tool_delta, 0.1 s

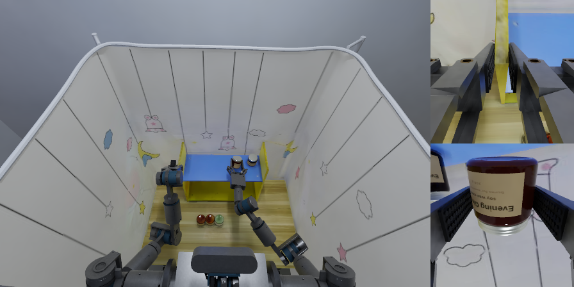R 146 1084 729, 5 23 97, -98 -15 8, 61. L -206 1039 658, 6 76 65, 100 -4 -4, 14. Camera 1449, 1 78 63, 100 -1 0

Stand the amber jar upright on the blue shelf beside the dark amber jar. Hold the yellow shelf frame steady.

R500492530500499488460 L500500500500500500486
